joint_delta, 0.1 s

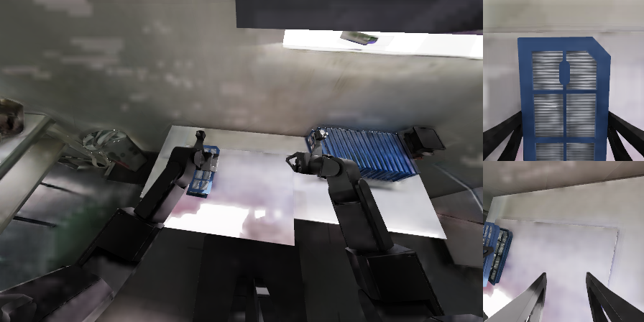R joints 3 13 9 -106 -40 -7 62, 490 -136 138, 52 48 -71, 17 -87 -47, 43. L joints 6 -21 -24 98 24 18 -71, 500 199 83, 36 -10 -93, -12 -99 5, 86. Torso joints 31. Base. Camera 218 26 634, 47 5 -88, 4 -100 -3

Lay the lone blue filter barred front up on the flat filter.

R485528502499546489518501 L499487486474498492523486 B500500500
